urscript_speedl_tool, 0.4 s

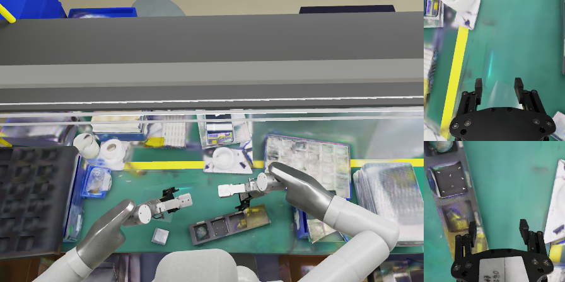R 74 1167 318, -40 92 4, -11 -9 99, 62. L -162 1161 320, 40 80 45, 25 38 -89, 46. Camera 1315, -2 90 44, 100 2 0

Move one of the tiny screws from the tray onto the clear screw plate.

speedl(in_tool([-0.155, 0.128, -0.112, -0.28, 0.36, 0.86]), a=5) # right
rq_move(2) # right
speedl(in_tool([0.065, 0.073, 0.045, -0.47, -0.06, 0.94]), a=5) # left
rq_move(143) # left
